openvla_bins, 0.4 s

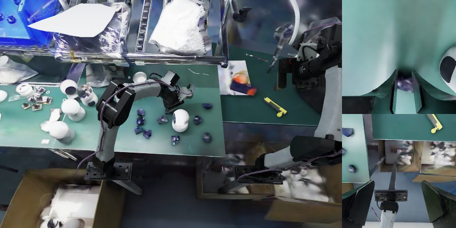R 446 -103 692, 2 2 100, 100 2 -2, 87. L 13 -32 1011, 47 35 81, 22 84 -49, 26. Camera 886, -1 -49 -87

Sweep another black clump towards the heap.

128 128 128 128 128 128 255 100 134 125 127 122 124 75
